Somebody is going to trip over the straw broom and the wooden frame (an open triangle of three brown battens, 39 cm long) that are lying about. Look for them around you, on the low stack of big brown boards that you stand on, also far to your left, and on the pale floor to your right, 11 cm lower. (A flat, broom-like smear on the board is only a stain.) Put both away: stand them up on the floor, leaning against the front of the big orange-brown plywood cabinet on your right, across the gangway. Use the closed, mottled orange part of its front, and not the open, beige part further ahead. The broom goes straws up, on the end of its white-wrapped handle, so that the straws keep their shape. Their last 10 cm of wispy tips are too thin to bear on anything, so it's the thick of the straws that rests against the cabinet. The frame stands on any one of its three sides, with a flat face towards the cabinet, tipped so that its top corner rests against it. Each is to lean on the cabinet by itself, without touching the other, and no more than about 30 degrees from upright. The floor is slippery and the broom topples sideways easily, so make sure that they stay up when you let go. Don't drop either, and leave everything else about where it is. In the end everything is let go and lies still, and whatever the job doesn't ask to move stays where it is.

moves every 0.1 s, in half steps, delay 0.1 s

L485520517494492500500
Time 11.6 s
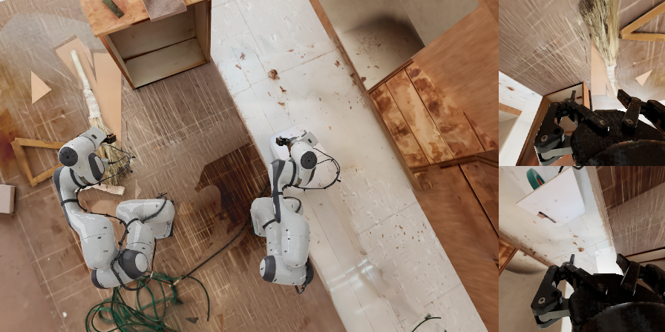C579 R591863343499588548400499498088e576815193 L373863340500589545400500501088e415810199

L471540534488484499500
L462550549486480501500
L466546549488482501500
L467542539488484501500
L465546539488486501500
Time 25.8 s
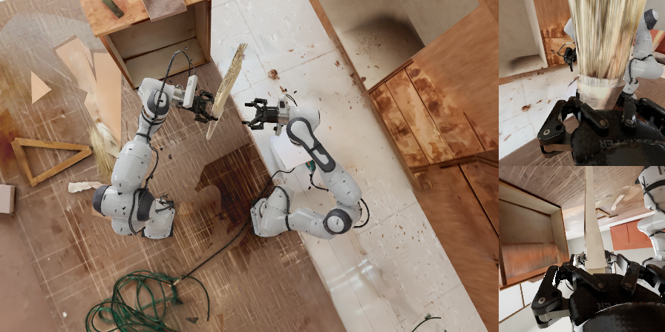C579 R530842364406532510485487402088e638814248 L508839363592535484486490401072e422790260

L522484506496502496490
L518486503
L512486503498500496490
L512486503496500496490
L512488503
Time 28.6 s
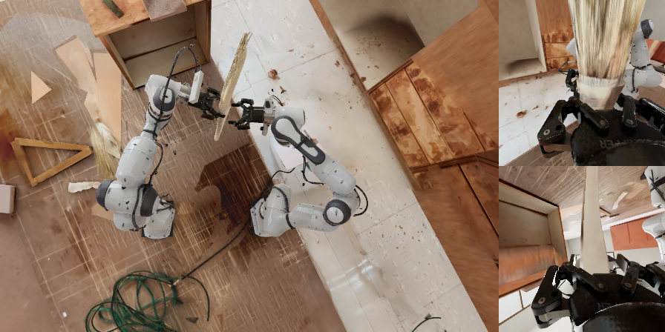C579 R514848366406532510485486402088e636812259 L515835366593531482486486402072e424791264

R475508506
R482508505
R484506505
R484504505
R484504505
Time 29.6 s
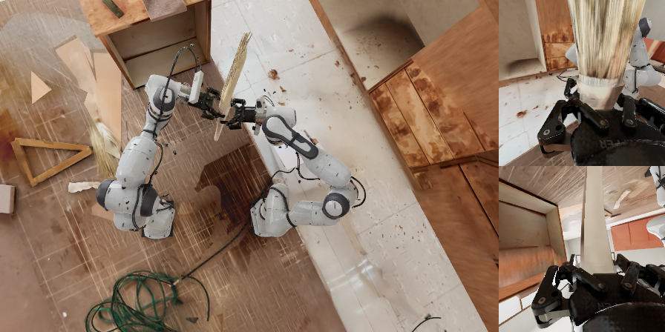C579 R505851366406531510485486402088e634811266 L515835366593531482486486402072e424791264

R496500504
hold
hold
hold
hold
R498500500500500500460
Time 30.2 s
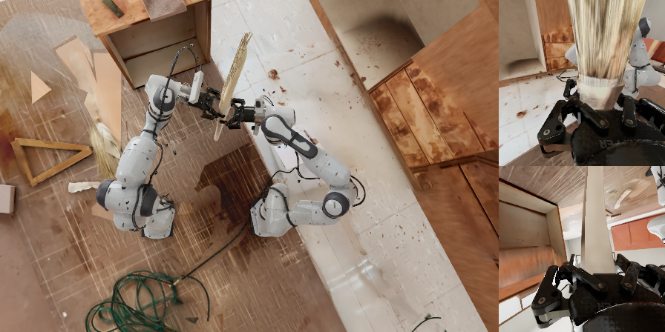C579 R505851367406531510485486402088e634811267 L515835366593531482486486402072e424791264

R498500500500500500460
R498500500500500500460
R502500504500500500460 L502500496
R502500504500500500460 L506498497
R502500504500500500460 L506498497
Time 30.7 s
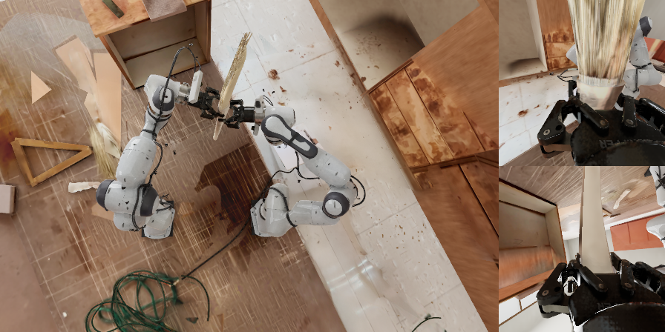C579 R504851366405531509486486402067e634811267 L514836367593531483486486402072e424791264

R500500504500502500460 L504498494
R500500504500502500460 L504498494
L504498494
L504498494
L504498494
L504498494
L504498494
L504498494
L504498494
L504498494
L504498494
L504498494
L504498494
L504498494
L504498494498502498515
L504498494498502498515
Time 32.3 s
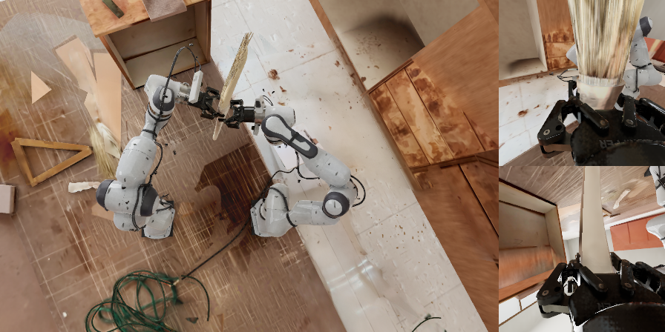C579 R504851366405531509486486402067e634811267 L514836367593531483486486402072e424791264

L504498494500502498515
L502500498500502498510
hold
hold
L498502502
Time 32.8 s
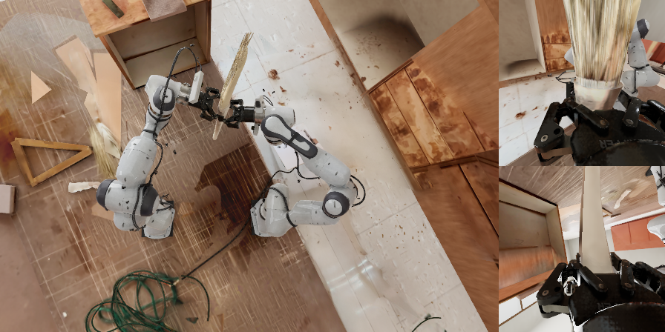C579 R504851367406531510485486402067e634811267 L515835366594530481485486402088e424791264

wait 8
R516498501500502500490 L473492508
R532498503500506500490 L445484514
R544500502500508498490 L426476518
R554500500500510498490 L431490510502498504500
R560498505498514496490 L437504505503496508500
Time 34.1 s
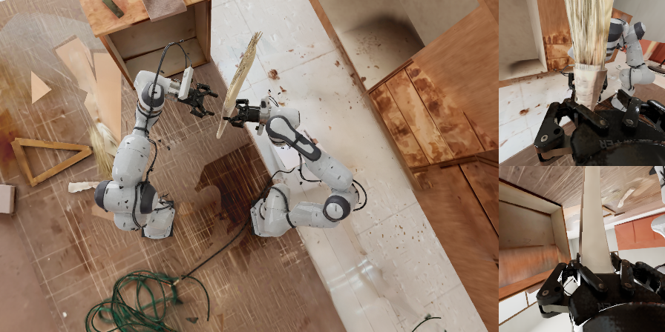C579 R511851369406531515480486403067e635812262 L503833369594530481485486402088e422791264

R569496510498518496490 L436510499503496508500
R566496507498518496490 L432512496503496506500
R563496513498520498490 L434522495503496508500
R563494519498522498490 L438526495505496508500
R561494519498522496490 L438526493505496508500
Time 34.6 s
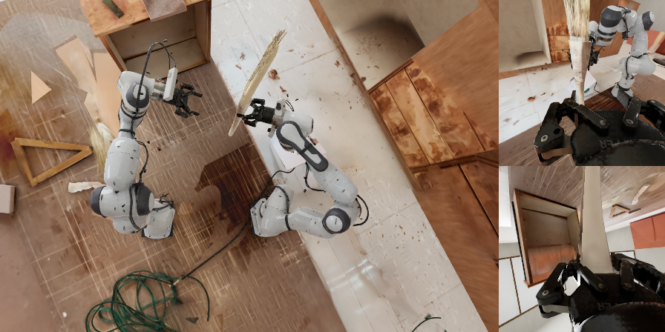C579 R529849373411533531463485409067e636812248 L486837369591538486489488401088e419790261

R561494519496522496490 L436526493503496510500
R560494521496522496490 L439530491503496510500
R560496523496520496490 L441528491505498508500
R560496525497522494490 L441530491505498508500
R562494527498522494490 L438530493505496508500
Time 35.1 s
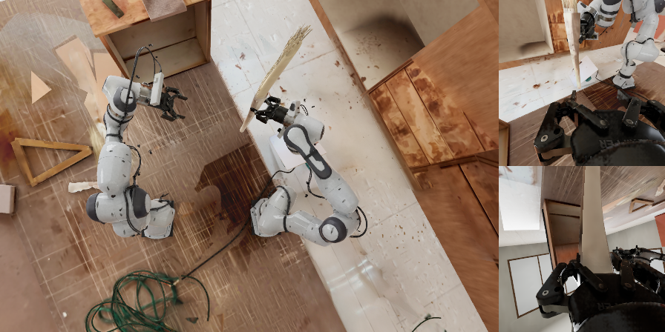C579 R547846380420536548444483419067e633811238 L469845367588546489493491401088e417790257

R560494527498522496490 L438530493505496508500
R560494527496522498490 L438532493503496508500
R560496529496522496490 L440532495503498510500
R560494529497522494490 L442532495505498508500
R560494531496522496490 L440532495503498508500
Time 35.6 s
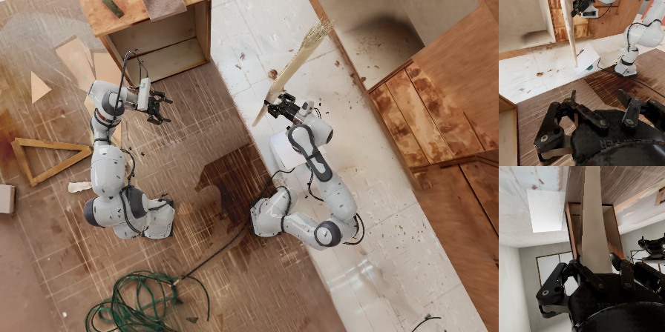C579 R564843388432538563428483433067e627807234 L452853365584554493496494400088e415790255

R560496531496524496490 L438534493503498508500
R560496529496522496490 L438530495503498508500
R560496529496522496490 L440530495503498508500
R562496529496522496490 L438532497503500508500
R562498529496522496490 L440532497503500508500
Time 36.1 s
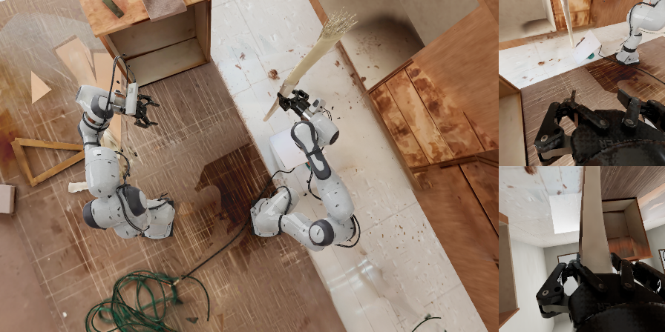C579 R581841396448541575415483450067e620803234 L435862363579561496498496400088e414790255

R560500531496522496490 L440532497503500508500
R562498531496524496490 L438530497503500508500
R562498529496524496490 L438530497503498508500
R562500529496522496490 L438530499503500508500
R564498529496522496490 L438530499503500508500
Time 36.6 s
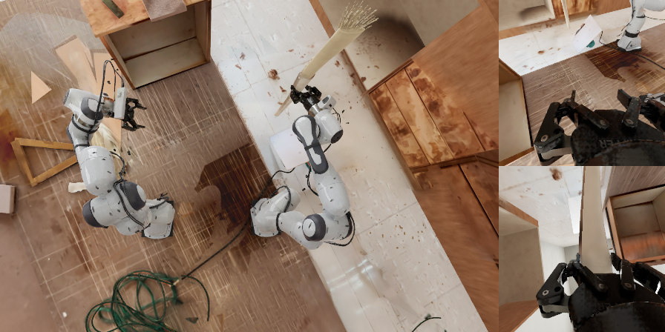C579 R598840403466544583406485470067e612797238 L419870361575566497498498400088e413791258

R566502529496522496490 L438530499503500508500
R564504527494522496490 L438528497503500508500
R564504527494522498490 L438528497501500508500
R566502527496524498490 L436528499501500508500
R566504527496524496490 L436530499501502508500
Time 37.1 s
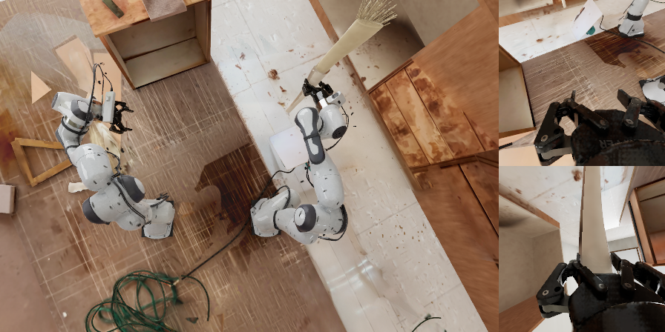C579 R616839410485548587401486491067e604793246 L402878360569572498498500400088e412791263

R566508525496522496490 L436528499503502508500
R568510524494522498490 L436526497503500508500
R570508522496522498490 L436526497501500508500
R568510522496524498490 L436528499501500510500
R566512521496524498490 L436528501501502510500
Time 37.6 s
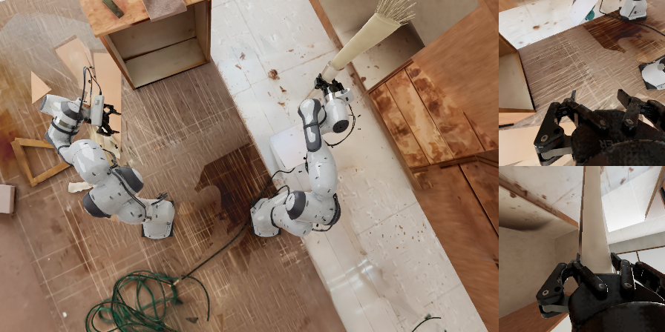C579 R634840416504550586402488512067e595790257 L385886358564577499497501400088e410793270

R569516520494522498490 L436526499503502508500
R571516518494522498490 L434526497503500508500
R571516514494522498490 L434526497501500508500
R569520514494522498490 L436526499501502510500
R569522512494522498490 L434526501501502510500
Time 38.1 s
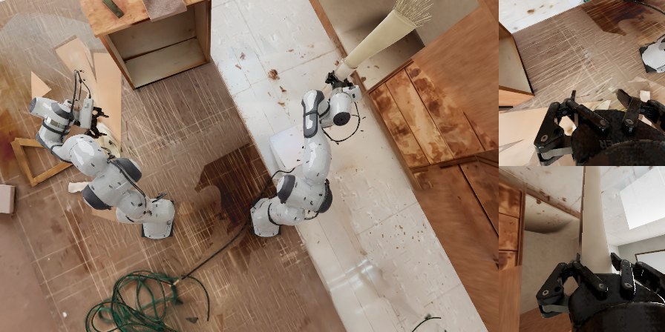C579 R652843420523553581406490533067e587790271 L368893356558582499496501400088e408796278

R569524510494522498490 L434526499501502510500
R568526506494522498490 L434526497501502510500
R570528504494522500490 L434526499501500510500
R568528502494520500490 L434524499501500510500
R568530500494518500490 L432524496503502510500
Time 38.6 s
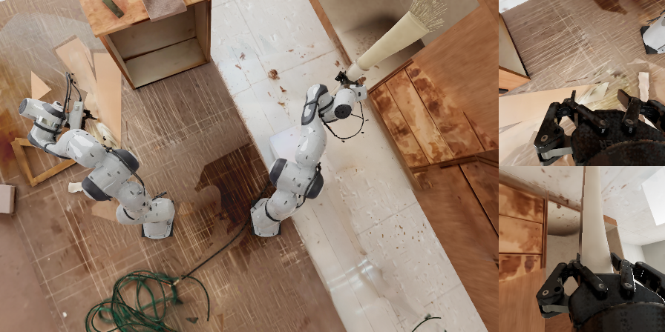C579 R669849422539557573415492552067e581794286 L351900354550587498494501400088e405800286

R567534495494520500490 L432524496503502510500
R565536495496520500490 L434524497501500510500
R563538493494518498490 L434524499501502512500
R565538489494518498490 L434524499501502512500
R561538485494518500490 L432524496501500512500
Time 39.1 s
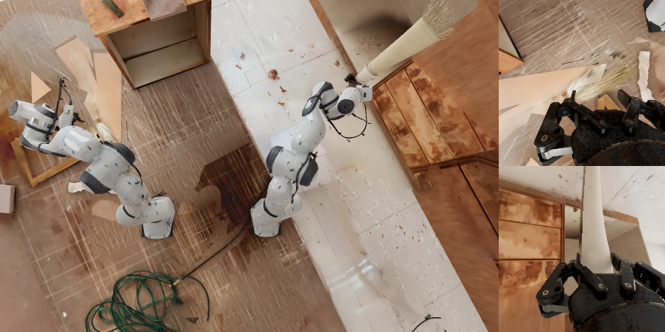C579 R686858420551559563425495566067e579801299 L333907352541591498492501400088e400805293

R559542485494516500490 L430522494501500512500
R558544483496516500490 L432522496503502512500
R558544479496516500490 L434522499503502512500
R556546478496514502490 L432524496503500512500
R554546478496514502490 L432524496501500512500
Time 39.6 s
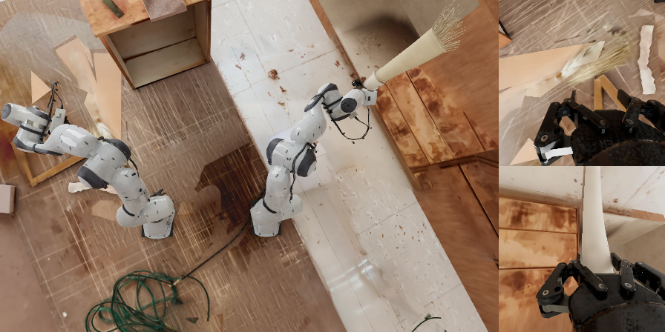C579 R700869415559562552436497577067e580809309 L315913349531595497491500400088e395810298

R554546476496512500490 L434524497503500512500
R550548476494512500490 L434524499503502512500
R548550474496512502490 L434524497503502512500
R550550472496512502490 L432524496503500514500
R548550472496510500490 L432524496503500514500
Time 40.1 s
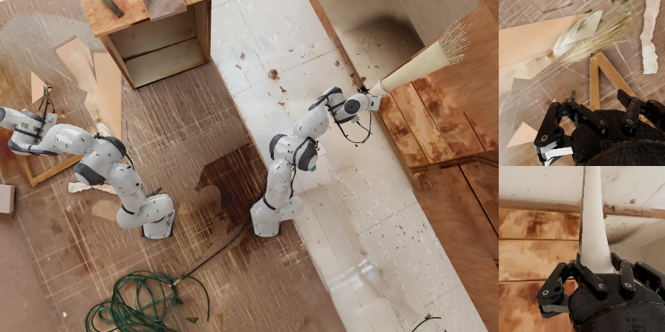C579 R713881409563565543445498584067e584817316 L298920346520598497490499400088e389817302

R546550474496510500490 L434524495503500514500
R546552476496508500490 L434528495503500514500
R550554474496508502490 L436532495503500516500
R552552474498508502490 L438532495503500516500
R551548488 L454526498503500512500
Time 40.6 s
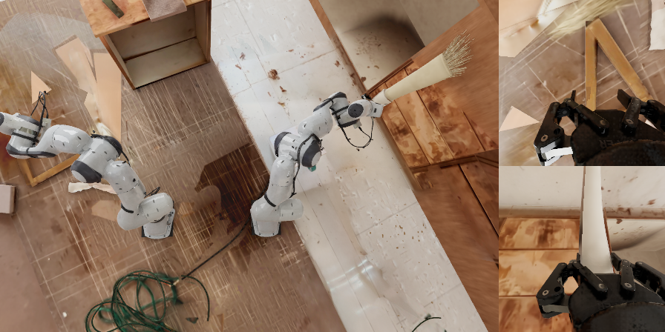C579 R724895402565567536452500588067e591824321 L281927343507600498490499401088e383823304

R544542500498502500490 L470518502503500506500
R542534503 L480512502504500504500
R534528501 L482510505
R524518500498502500490 L488508503504500504500
R520514502 L494504505
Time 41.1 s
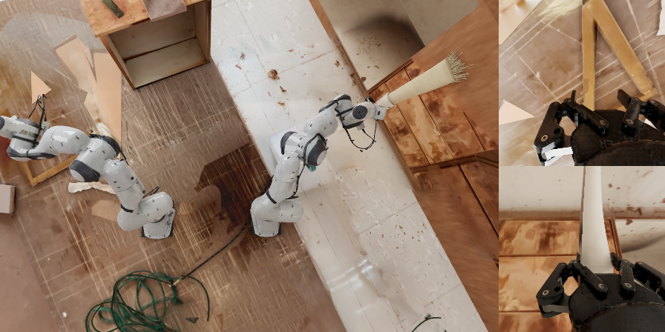C579 R734903402566567534454500589067e600832323 L274932342502600499490499401088e380826305

R518514503 L500500506
R520514502 L502498506
R520512500 L500498506
R516510501 L500498506
R512510501
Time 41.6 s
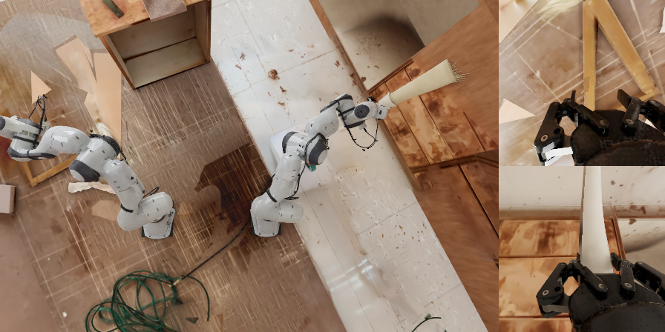C579 R737906404566567533455500589067e602836325 L274932342501600500490500401088e380827305

R514510499
R514510499
R510508497
R506508495
R504506494
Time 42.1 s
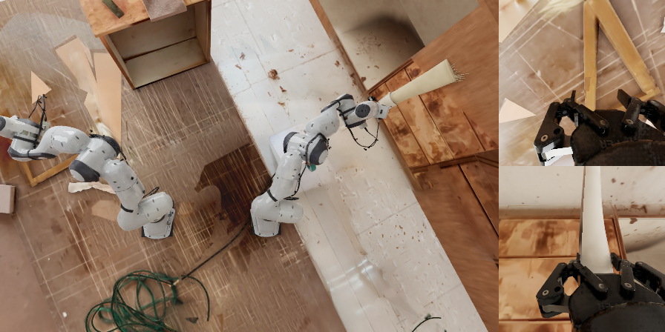C579 R739907405566567533455500589067e604838325 L274932342500600500490500401088e380826305

R504506494
R504506494
R504504494
R504504496
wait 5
R500506500
R500512500
R500512500
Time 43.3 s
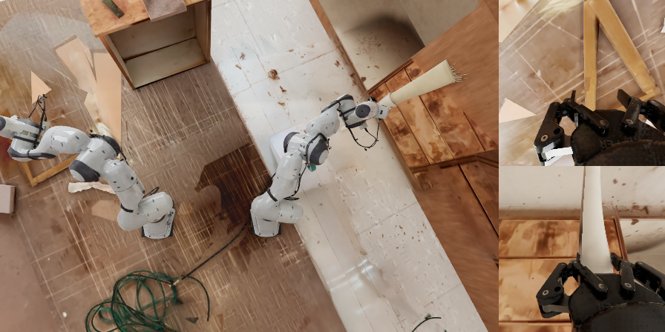C579 R739908404566568533455501589067e605839325 L274932342500600500490500401088e380826305

R502510500
R500510500
R500510500
R500512500
R500512500
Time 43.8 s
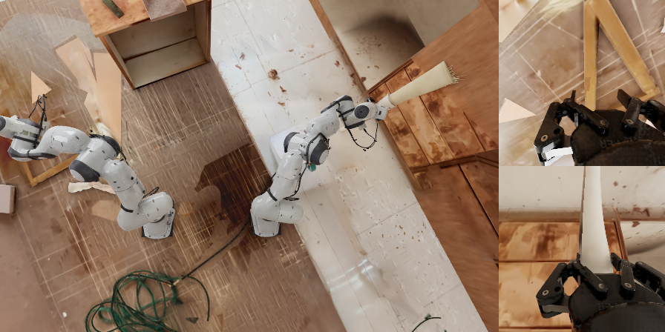C579 R739911404566568532455501589067e605840325 L274932343500600500490500401088e380826305

R500510500
R500514500
R500518500
R500520500
R500500500
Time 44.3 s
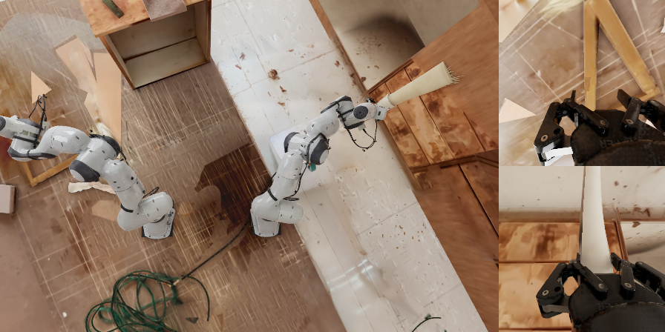C579 R740912404567567533455501589067e606841326 L274932343500600500490500401088e380826305

hold
hold
hold
hold
hold
R498502498500500498521 L502530500500498500484
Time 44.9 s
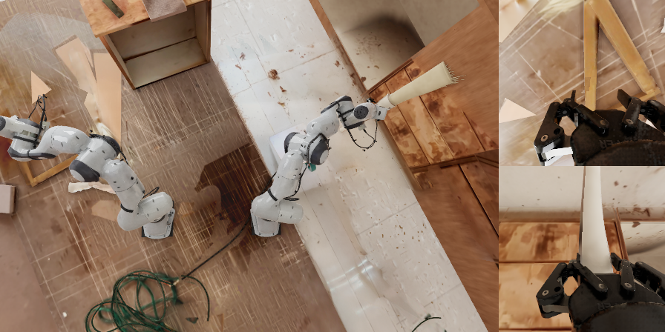C579 R740912404566567533455501589067e606840326 L274932343500600500490500401088e380827305

R498502498500500498521 L504560500500498500484
R498502498500500498521 L502580502500500500487
R498502500500500500514 L498572502
R500500500500500500505 L498554502
L498544502
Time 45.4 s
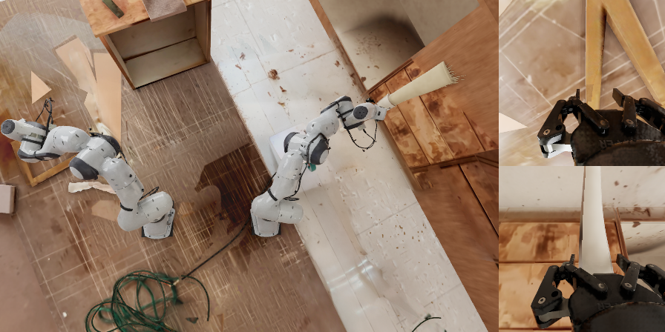C579 R739912404567567533455501589088e605840326 L275947343501600500491500400072e378832308

L498538502
L498526502
L496520500
L496518500
L498520502
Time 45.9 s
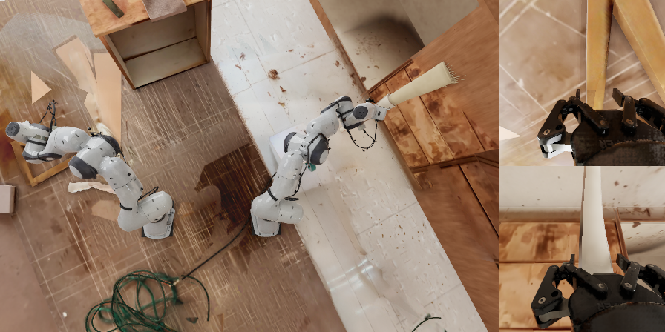C579 R739912404567567533455501589088e605840326 L275955343501600500491500400072e376836309

L498518502
L498514502
L496510500
L496512500
L498512500
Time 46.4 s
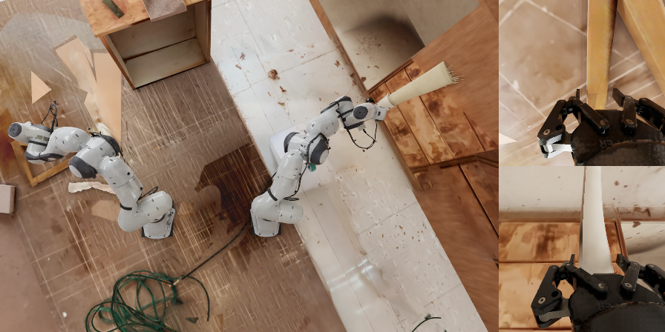C579 R739912404567567533455501589088e605841326 L275958343501600500491500400072e375838309

L498510500
L498504500
hold
hold
R479480490 L498500500500500500460
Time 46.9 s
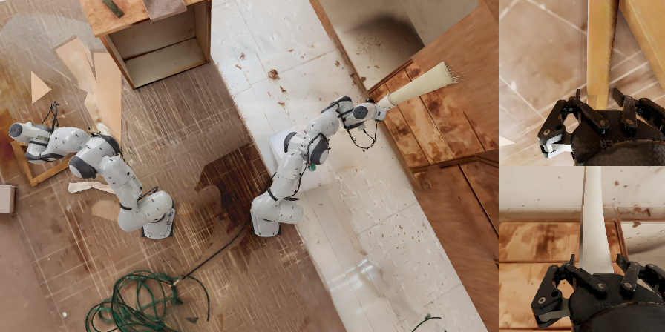C579 R739912404567567533455501589088e605839325 L275959343501600500491500400072e375839309

R459460481 L498500500500500500460
R442448473 L500502500500500500460
R442452473500498502500 L500502500500500500460
R448458474498496502500 L500502500500500500460
R448458474 L500500502500500500460
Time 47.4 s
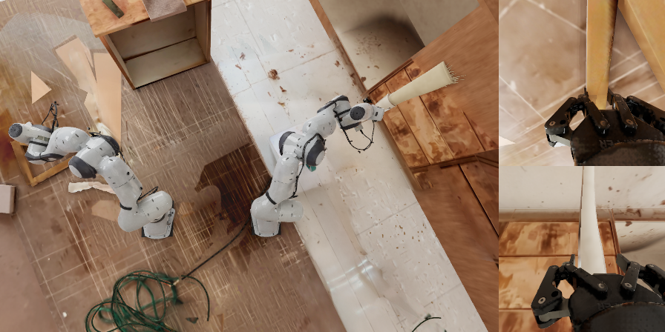C579 R729902400566567534454501589088e596827322 L275960343501600500491500400041e375839309

R442462477498490504500 L502470502500500500460
R433470482498482506500 L504440502500500500460
R435470483497478508500 L506416500
R435472483497478508500 L530426500498502496490
R431478488497476508500 L550450508500502494490
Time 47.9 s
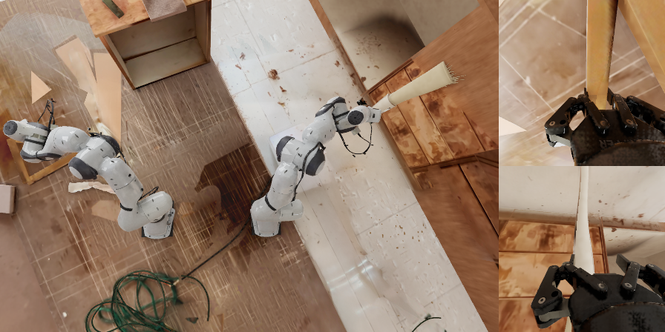C579 R714892395558571540443500582088e591811309 L276948344501600501490501400041e378833308

R429480490499474508500 L557460513500502494490
R429478490499474508500 L557458511502504494490
R431478488500474506500 L559460509503504492490
R429480490500474506500 L564466507503504492490
R429482490502474506500 L565470509501504492490
